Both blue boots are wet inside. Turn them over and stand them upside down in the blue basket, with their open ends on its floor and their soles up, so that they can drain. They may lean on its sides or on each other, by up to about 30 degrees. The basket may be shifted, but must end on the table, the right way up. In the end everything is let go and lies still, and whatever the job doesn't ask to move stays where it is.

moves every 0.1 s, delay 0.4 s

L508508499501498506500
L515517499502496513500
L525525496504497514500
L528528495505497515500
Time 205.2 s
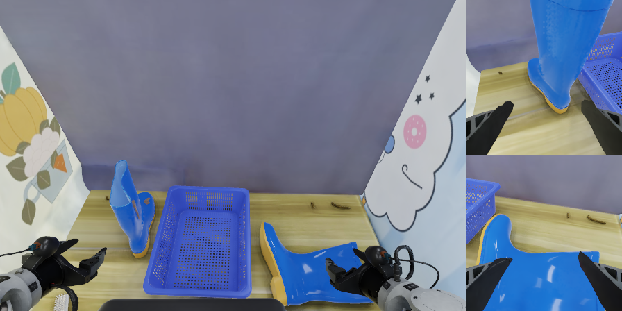C542 R570658336481559578597499524082e558644213 L419654337520556581597503474083e434645214

L522528493509499511500
L517524493515503506500
L506527491515502500500
L503526493515502495500
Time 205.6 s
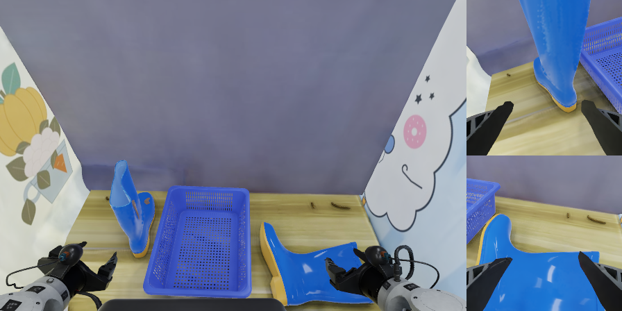C542 R570658336481559578597499524082e558644213 L424660337504553585595524480083e443643208

L499524498514500489500
L499523501512498483500
L499519505512497481500
L500519506511497480500
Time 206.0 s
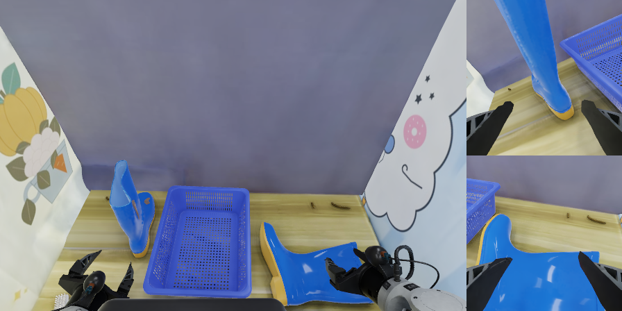C542 R570658336481559578597499524082e558644213 L430667336504531595592536484083e452637199

L500517506509498483500
L500514505508499486500e495509514
L500507503504499493500e495505507
L501504502
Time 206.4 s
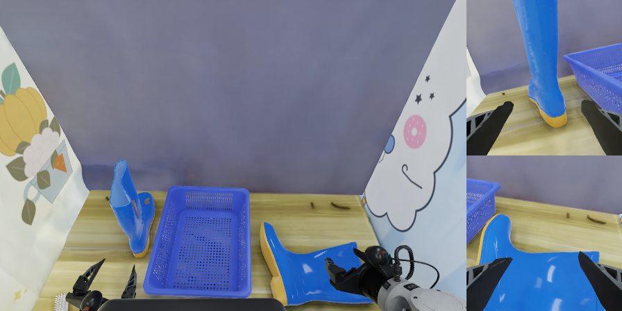C542 R570658336481559578597499524082e558644213 L430675337507510599599515492083e453639203

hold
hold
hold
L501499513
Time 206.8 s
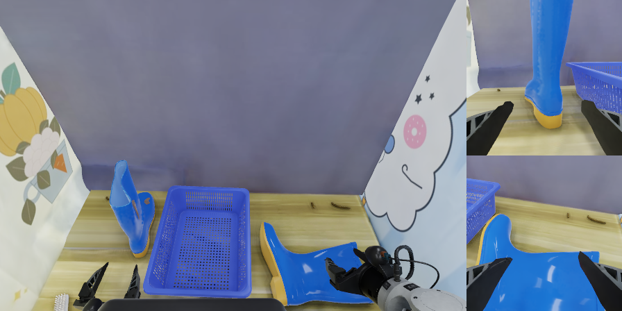C542 R570658336481559578597499524082e558644213 L430679338506500600600500494083e452642207

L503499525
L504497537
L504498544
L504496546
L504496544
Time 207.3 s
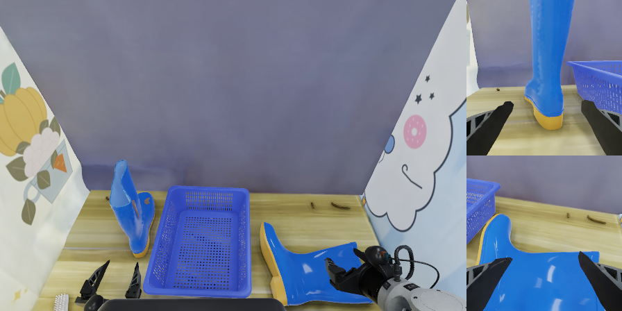C542 R570658336481559578597499524082e558644213 L431680341506500600600500494083e452644210

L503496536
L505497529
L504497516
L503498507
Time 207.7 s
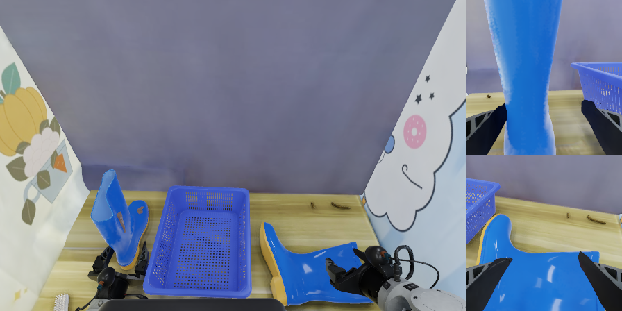C542 R570658336481559578597499524082e558644213 L432680358505500600600500495083e450649222

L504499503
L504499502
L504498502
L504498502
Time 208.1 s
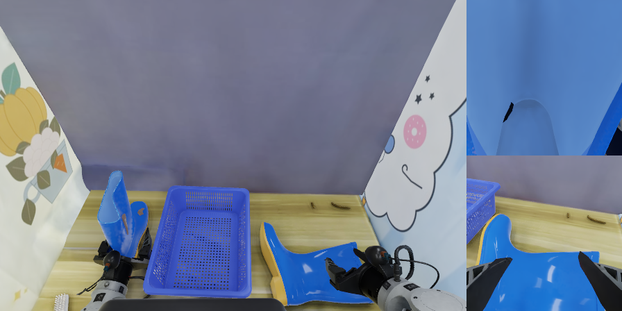C542 R570658336481559578597499524082e558644213 L431679366505500600600500495083e449651230

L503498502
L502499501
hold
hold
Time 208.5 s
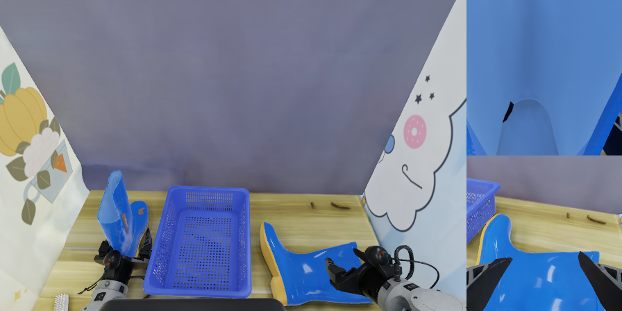C542 R570658336481559578597499524082e558644213 L432679367505500600600500495083e449651230

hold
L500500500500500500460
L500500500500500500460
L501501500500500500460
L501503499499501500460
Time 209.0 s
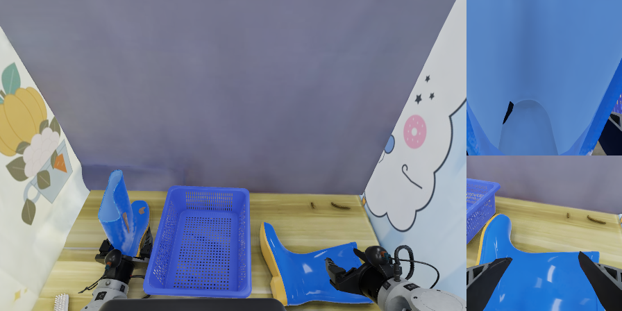C542 R570658336481559578597499524082e558644213 L432679367506500600600500494083e449651230

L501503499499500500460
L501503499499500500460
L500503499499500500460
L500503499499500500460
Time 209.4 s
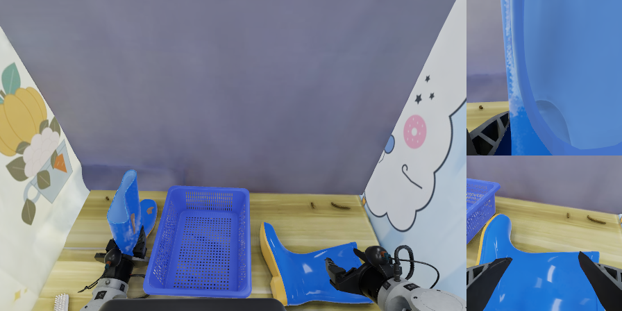C542 R570658336481559578597499524082e558644213 L432678367506499600600500494045e449651230

L496497499
L493490499
L489478499
L486467500
L488466500
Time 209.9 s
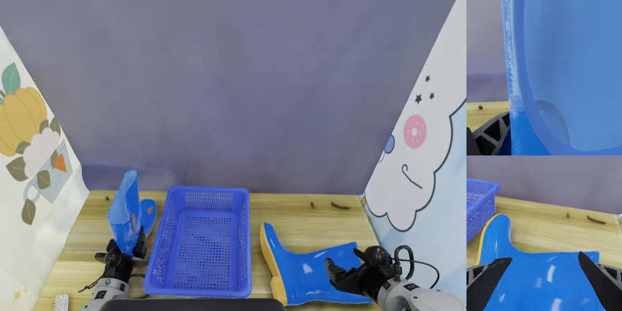C542 R570658336481559578597499524082e558644213 L432678367506500600600500494043e449651230

L491472500
L494483500
L495491500
L496496499
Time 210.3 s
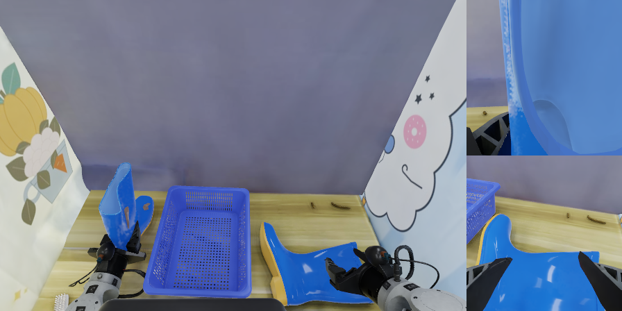C542 R570658336481559578597499524082e558644213 L430671367506502600600499494043e449651228

L496496499
L497496500
L497495500
L497496500
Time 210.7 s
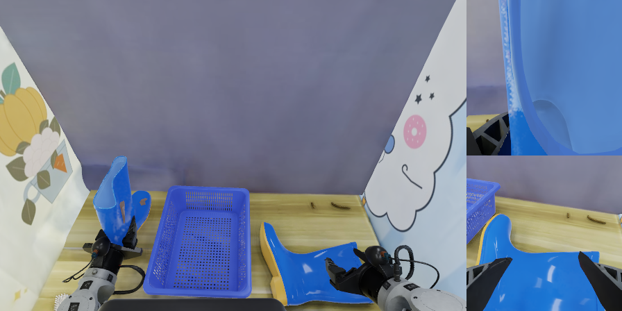C542 R570658336481559578597499524082e558644213 L429666367506501600600500494043e448650227

L498497500
hold
hold
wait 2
L503494500501500507490
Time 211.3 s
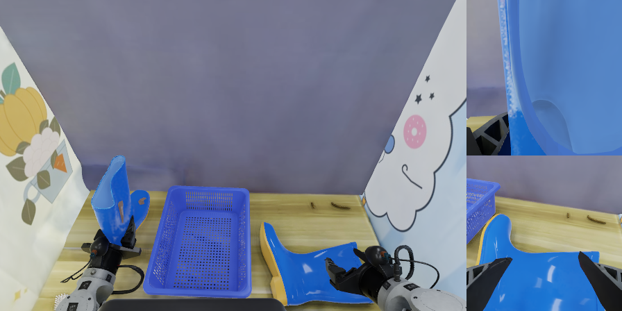C542 R570658336481559578597499524082e558644213 L428665367506500600600500494042e448650227

L507489500501501514490
L512483499501502520490
L513480499501501524490
L515479499501501526490
L515479499501501526490
L515478499501501526490
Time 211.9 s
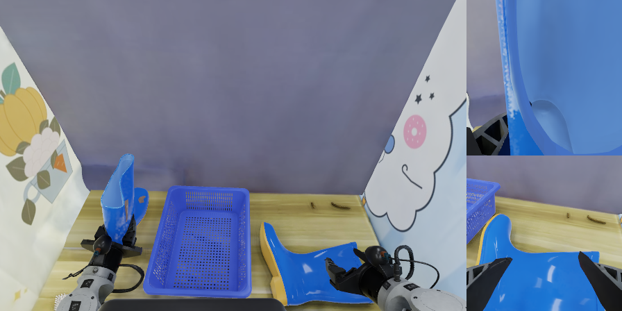C542 R570658336481559578597499524082e558644213 L429662367506500600599515494042e447650226

L514478499501501526490
L514477499501501526490
L514478499501501526490
L515478499502501526490
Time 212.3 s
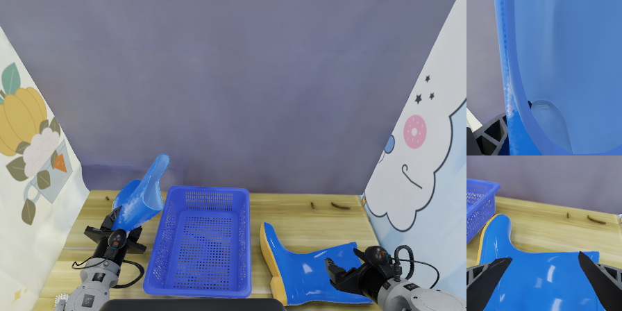C542 R570658336481559578597499524082e558644213 L435654367507503600585551493042e444649223

L515480499502501526490
L516484499502500526490
L516486500502500526490
L517487501502500526490
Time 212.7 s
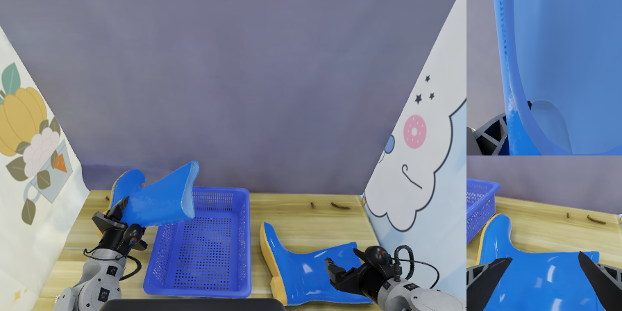C542 R570658336481559578597499524082e558644213 L440645367506505600559581492042e438649222

L516486501502499526490
L518486501502499526490
L517485501503499526490
L516486501503500526490
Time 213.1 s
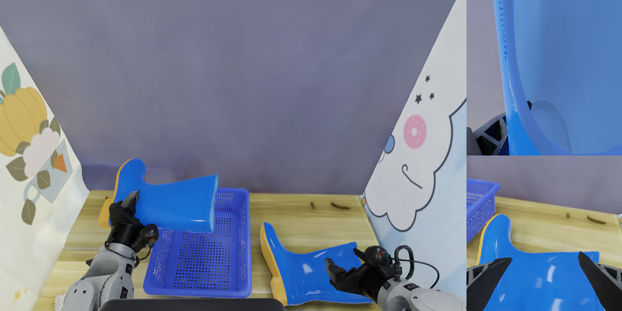C542 R570658336481559578597499524082e558644213 L446640366504506600523597493042e432648223

L516486501502499526490
L515485502503499526490
L515484502503500525490
L513487501502500526490
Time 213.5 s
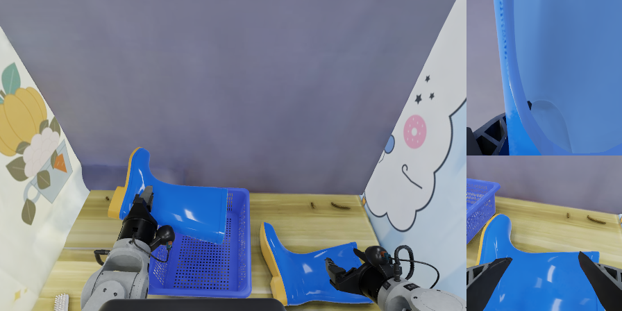C542 R570658336481559578597499524082e558644213 L453635367500505600483598495042e426648228

L513486501503500526490e487498521
L513486502503500526490e488497522
L513486502502500526490
L512487502502499525490
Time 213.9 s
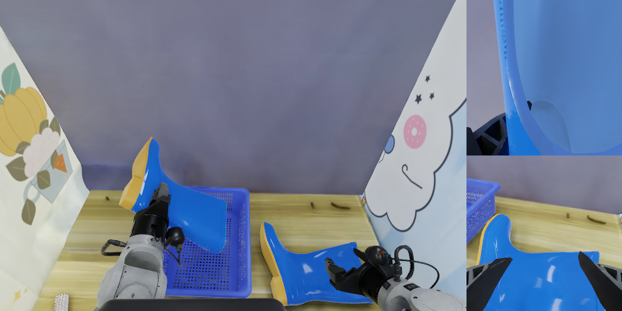C542 R570658336481559578597499524082e558644213 L459632367498504600446584495042e422648234

L512486502503500525490
L512487502503500526490
L511487502502499526490
L510488502502500521490
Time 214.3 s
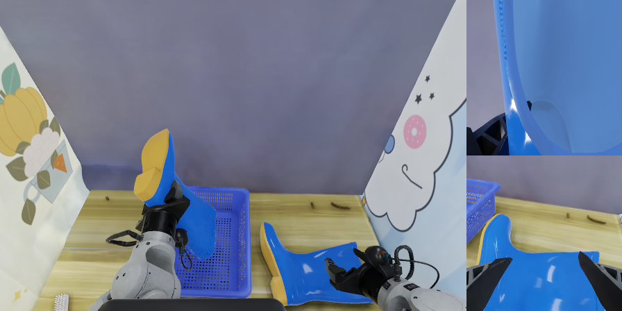C542 R570658336481559578597499524082e558644213 L465628367497503600418557496042e418647242

L508488502503500517490
L503493502502499509490
L501495502
L499497501
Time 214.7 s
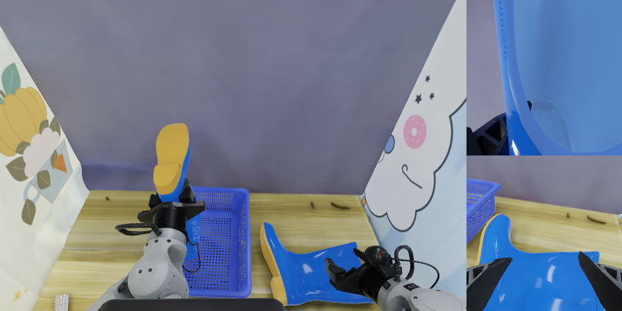C542 R570658336481559578597499524082e558644213 L470625367497501600403522497042e416646250

L499497501
L499497501
L499497501
L499498501
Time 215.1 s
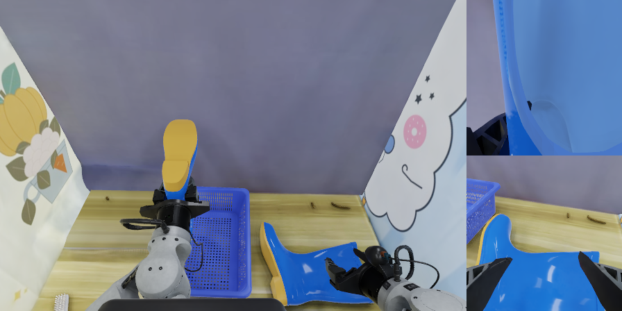C542 R570658336481559578597499524082e558644213 L472623367497500600401511497042e416646253

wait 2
L500513501
L501527502500501501490
L502546502499502502490
L501555503500502503490
L501552502499502503490
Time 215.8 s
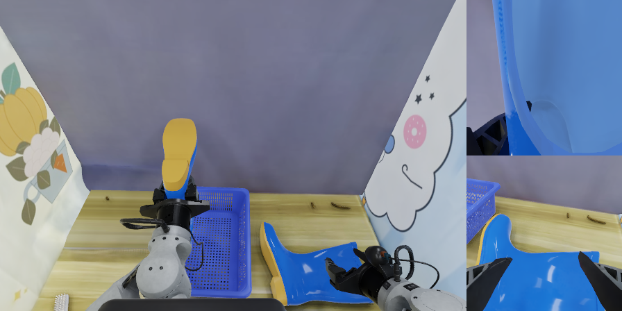C542 R570658336481559578597499524082e558644213 L471622368496498600401511496042e416646253

L501544501498501502490
L501528500
L501518499
L501507499
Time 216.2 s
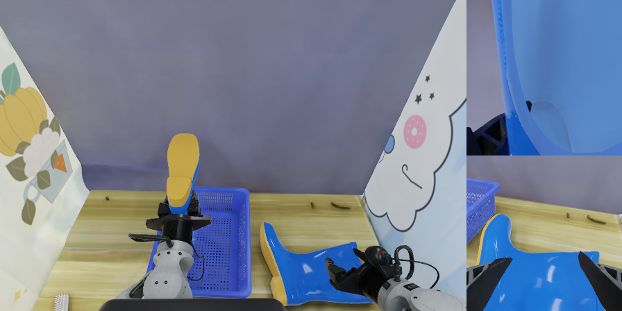C542 R570658336481559578597499524082e558644213 L472639369498497600401510499042e415645250

L501504499e497498503
L501503499e496498503
L501503499
L500503499
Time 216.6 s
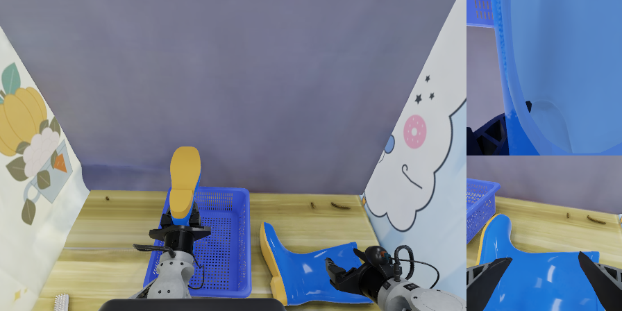C542 R570658336481559578597499524082e558644213 L472649370498498600400509499042e415646249

L500502500
L500502500
L500502499
hold
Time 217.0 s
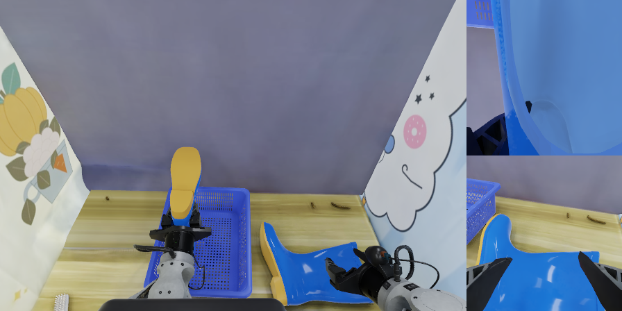C542 R570658336481559578597499524082e558644213 L472649369499498600400509499042e415645250

hold
hold
L500501499500500500540
L500501499500500500540
L500501499500500500535
L500500499500500500515
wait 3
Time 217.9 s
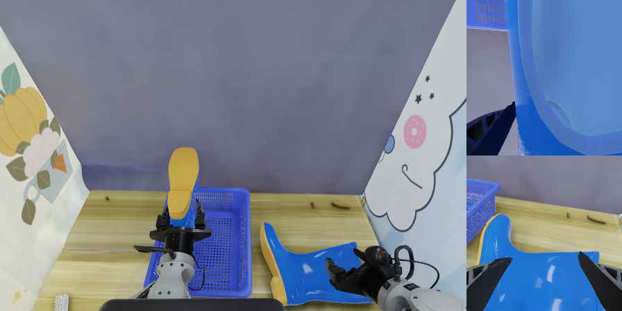C542 R570658336481559578597499524082e558644213 L472649369499498600400509499073e414645250

R488489502500496504494 L499499492
R477479504499492509494 L499498484
R467471509499490510500 L500498472
R461471511499490511500 L501498464
R452482516503490508500 L501498458
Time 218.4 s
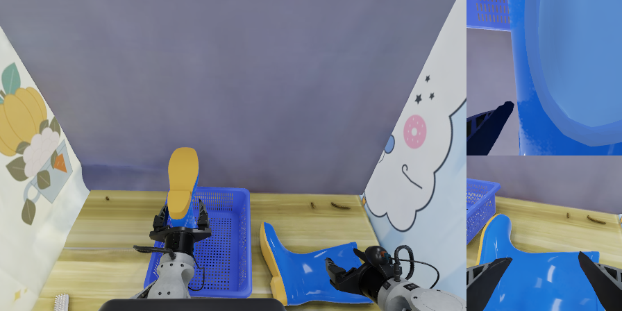C542 R569658336479559578597501525081e559644214 L472649369499498600400509499082e414645249

R471494511499496503500 L501499474e487493493
R468498512497496503500e566469500 L501498473e486491495
R456504519496496501500e573468511 L498491466
R439517521494494500500e559477528 L498493459500503500500
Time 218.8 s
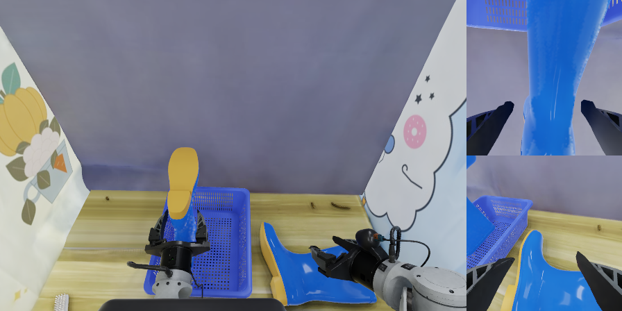C542 R555648339460555573591515538077e566645220 L472647357499497600400509499082e410644243

R437526519492494498500e541485540 L486492467499509500500
R446527517492495496500e526492545 L476490476499513501500
R477529510492499490500 L473489485500513502500e446439507
R501534505490502486500 L477492489500512502500e456439511
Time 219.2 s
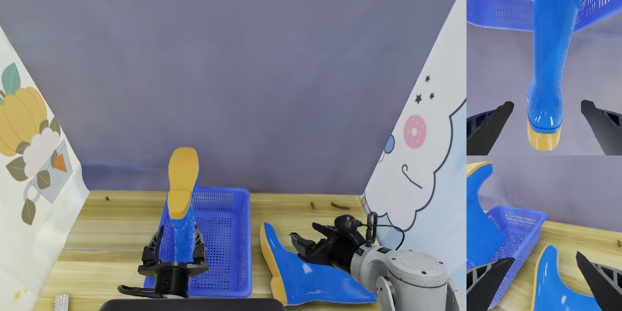C542 R542646345455553572589517543077e576642225 L472645344499497600400509499082e403638238

R515539501488504483500e533470536 L487495495500507502500
R522540499487505481500e527470538 L495499499
R521535499489504483500
R517528500491503486500
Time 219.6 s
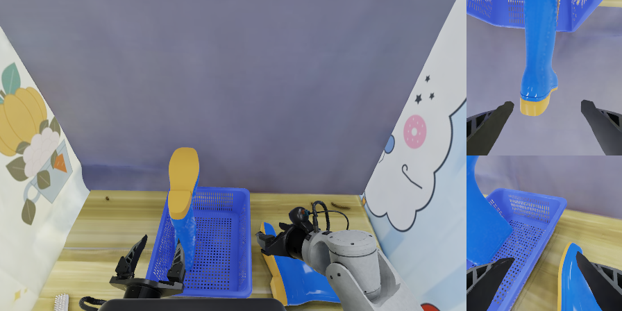C542 R527657351459565564589515542077e589636241 L464641334516498599402510516082e386621236

R508515500495502493500e504491517
R503503501e504494508
hold
hold
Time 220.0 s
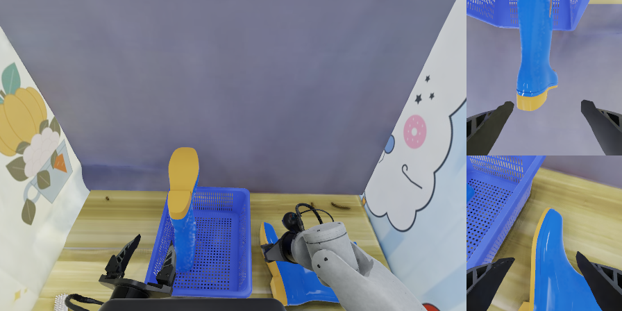C542 R535673351482583553594499535077e597628254 L461640333520498598402509520082e381613237

hold
R500511507
R500522513
R497533517499501500500
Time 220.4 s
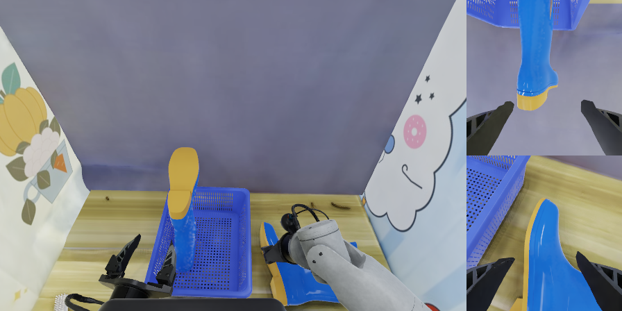C542 R536675351485585551594496534077e597626258 L461640334520498598402509520082e381613237

R495539521e491502522
R494535518e494498523
R498527516
R498514509
R499505502
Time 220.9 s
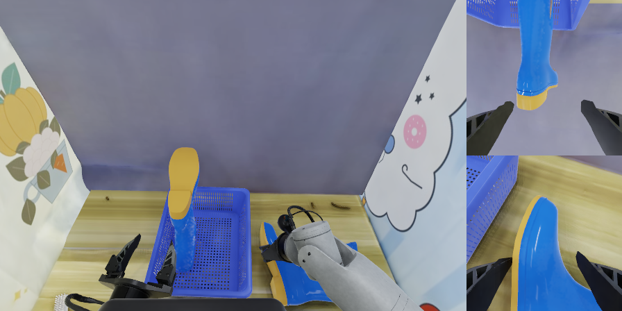C542 R536685357486585552594496533077e595628261 L461640334520498598402509520082e381613237

hold
hold
hold
hold
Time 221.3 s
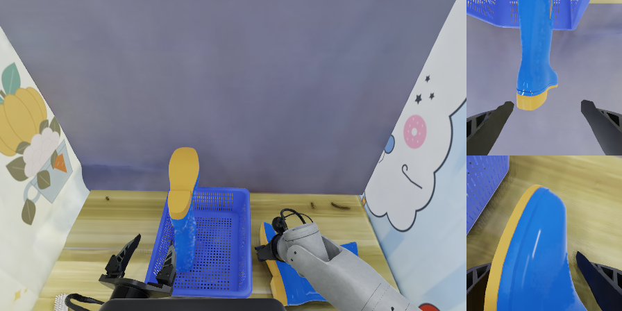C542 R535694362486585551594495533077e593628266 L461640334520498598402509520082e381613237

R499500500500500500460
R500500500500500500460
R500500500500500499460
R502500500500500499460
R502500500500500500460
R502500500500500500460
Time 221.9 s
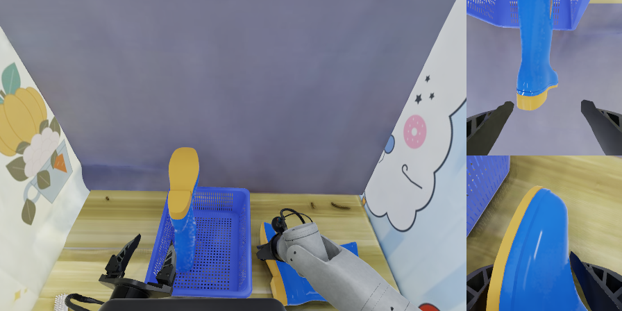C542 R534694362486585551594496533058e593628266 L461640334520498598402509520082e381613237

R503487506499502505490
R503475511499504510490
R507459520500506516490
R507451522500507520490e516479503
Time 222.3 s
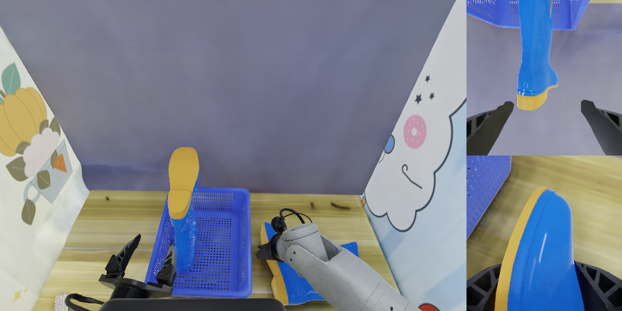C542 R534694362486585551594496533052e593628267 L461640334520498598402509520082e381613237

R511448525501508521490e517476503
R513449524501506521490
R514452522502506521490
R516453521502506522490
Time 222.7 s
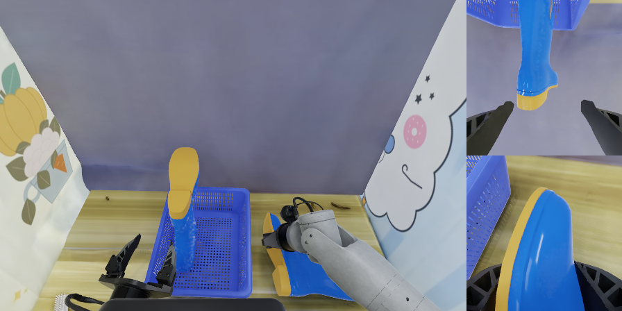C542 R536684365474583549595514527052e596624266 L461640334520498598402509520082e381613237

R516456518502505522490
R518459518502505522490e509485498
R519462516502504523490e508486499
R521465515503503522490
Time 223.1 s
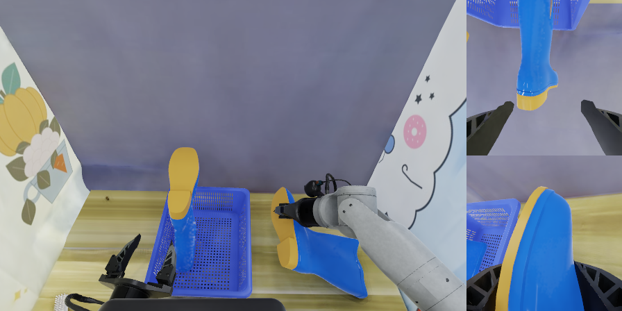C542 R540665374454572552588543518052e601617266 L461640334520498598402509520082e381613237

R517472512502502518490
R514476509502501515490
R506484506502500509490
R501492504501501503490
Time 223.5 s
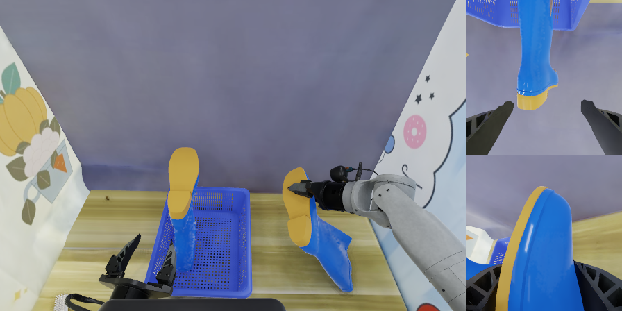C542 R547649380436553556570570515052e604612265 L461640334520498598402509520082e381613237

R497494502e502496501
R496493501
R497493500
R497493501
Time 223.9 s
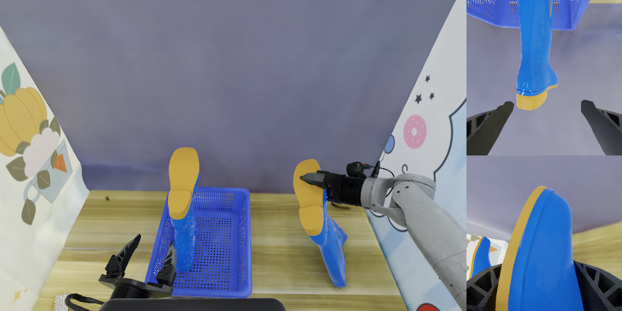C542 R552644383430542557559580514052e604612266 L461640334520498598402509520082e381613237

R498496501
R498497500
hold
hold
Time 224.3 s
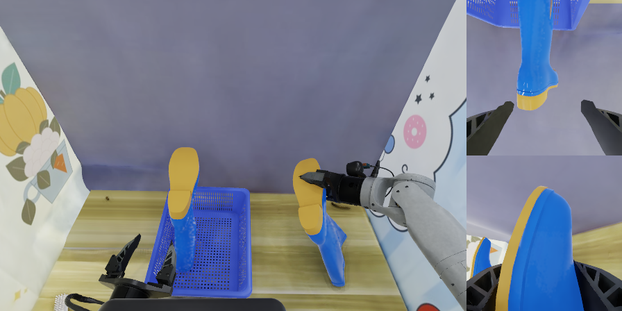C542 R552643383430541558559580514052e605611266 L461640334520498598402509520082e381613237

hold
hold
hold
hold
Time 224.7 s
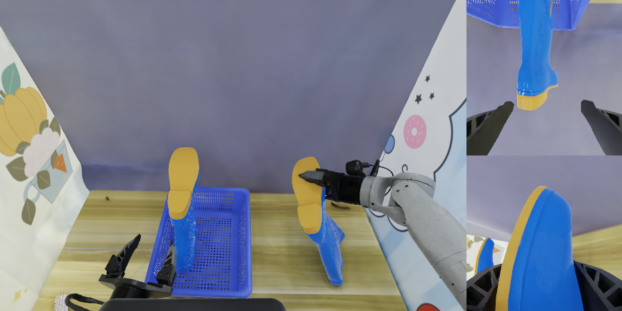C542 R551642383429540558558580515052e604611266 L461640334520498598402509520082e381613237

hold
R487487501501500508490
R475473503501500516490
R461462503500499521490
R455457504499499522490
R449455504497498517490
R447456504495497511490
R443455504495496507490
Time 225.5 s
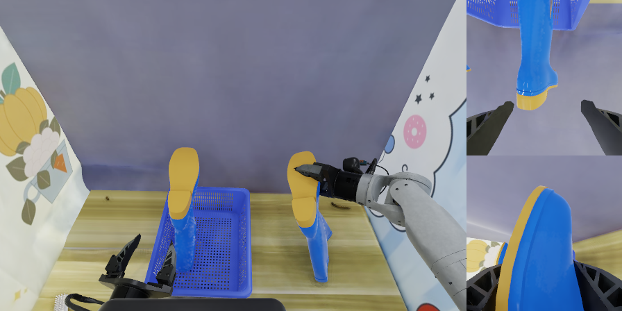C542 R545634384424529558545588515052e603613267 L461640334520498598402509520082e381613237

R441460504494495505490
R439470502500495507490
R439481500506495509490
R445498497508496510490
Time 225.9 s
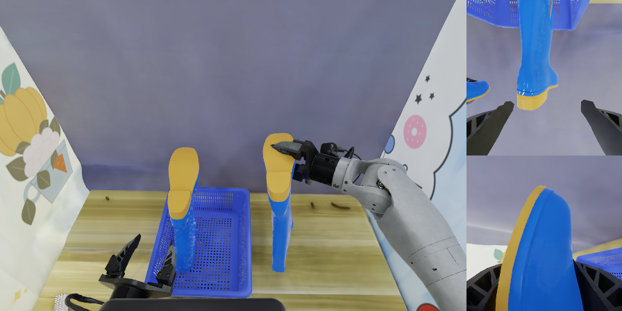C542 R524617386418516555524597508052e598616273 L461640334520498598402509520082e381613237

R454505497511498512490
R475509497505499507490
R492506498
R501498501
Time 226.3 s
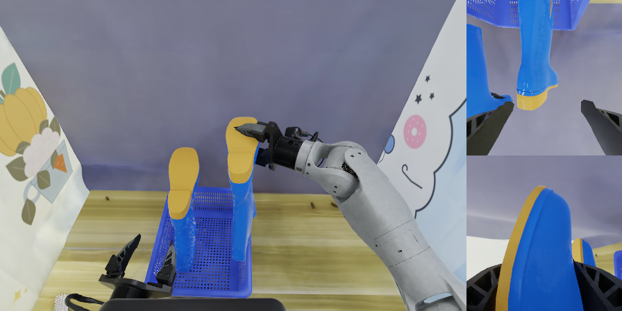C542 R500606386414506550513598512052e589620282 L461640334520498598402509520082e381613237

R501498501
hold
hold
hold
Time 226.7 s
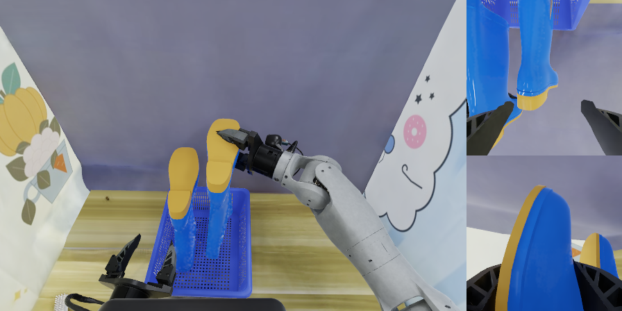C542 R491608385413496549506598518052e583626283 L461640334520498598402509520082e381613237

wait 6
R499514500
R500528500500499501490
R499548499498498500490
R499557499497498500490
R499553499497498500490
R499546500
R500530500e490509498
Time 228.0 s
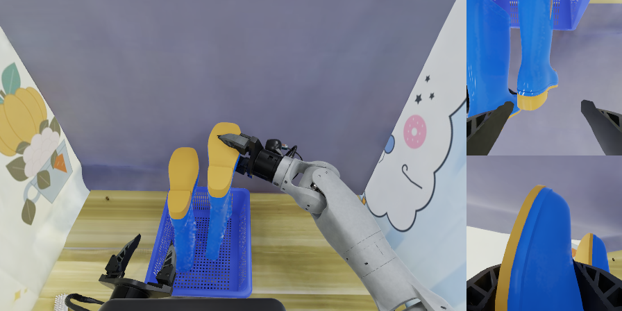C542 R491614386413494548504598520052e582627282 L461640334520498598402509520082e381613237

R499520498e493507498
R500507500
R500504500
R499502499
